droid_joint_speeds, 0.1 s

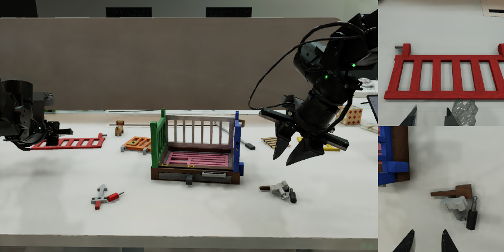R joints 16 88 62 -39 -12 27, 334 -167 86, 30 32 -90, -10 -93 -37, 26. L joints 9 117 65 24 5 3, 548 381 47, 86 6 -50, 6 -100 -1, 25. Camera -228 17 343, 95 0 -32, 0 -100 0

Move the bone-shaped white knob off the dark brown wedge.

[0.25, -0.41, -0.40, 0.12, 0.52, -0.94, 0.68, 0.00, 0.00, 0.00, 0.00, 0.00, 0.00, 0.71]
